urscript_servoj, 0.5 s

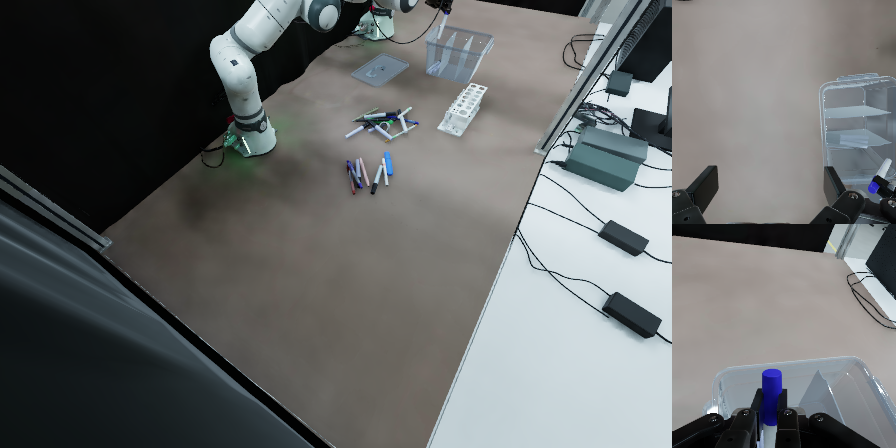R joints 61 57 8 -57 -14 162 -11, 399 343 260, 32 68 -66, 95 -22 23, 14. L joints 5 -1 -9 -90 4 88 1, 550 524 478, -1 7 -100, -7 -99 -7, 88. Camera 854 -1146 862, -34 44 -83, 83 55 -6
servoj([1.0571, 0.9942, 0.1344, -0.9864, -0.2493, 2.8238, -0.1957]) # right
rq_move(214) # right
servoj([0.0894, -0.0148, -0.1495, -1.5640, 0.0734, 1.5432, 0.0199]) # left
rq_move(0) # left

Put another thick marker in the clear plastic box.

servoj([1.0564, 1.0101, 0.1357, -0.9632, -0.2502, 2.8199, -0.1944]) # right
rq_move(254) # right
